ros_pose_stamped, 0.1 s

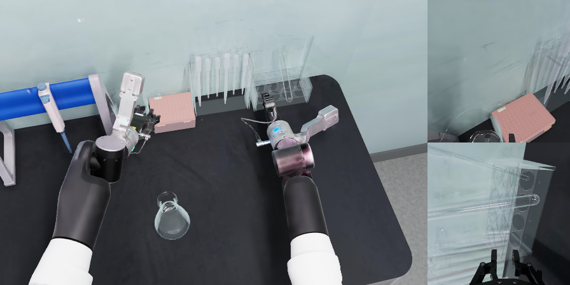R 747 -266 77, 90 -1 -43, -43 -15 -89, 23. L 738 52 116, 78 -28 -56, -39 -92 -9, 28. Camera 88 -24 1103, 48 -7 -88, -15 -99 0
right_pose: {position: {x: 0.7470, y: -0.2661, z: 0.0773}, orientation: {x: -0.640, y: 0.555, z: -0.406, w: 0.344}}
right_gripper: {position: 0.0230}
left_pose: {position: {x: 0.7377, y: 0.0521, z: 0.1164}, orientation: {x: 0.861, y: -0.195, z: 0.467, w: 0.054}}
left_gripper: {position: 0.0277}

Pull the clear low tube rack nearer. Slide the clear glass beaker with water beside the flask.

right_pose: {position: {x: 0.7555, y: -0.2639, z: 0.0750}, orientation: {x: -0.612, y: 0.583, z: -0.389, w: 0.366}}
right_gripper: {position: 0.0220}
left_pose: {position: {x: 0.7442, y: 0.0500, z: 0.1136}, orientation: {x: 0.861, y: -0.197, z: 0.467, w: 0.053}}
left_gripper: {position: 0.0281}
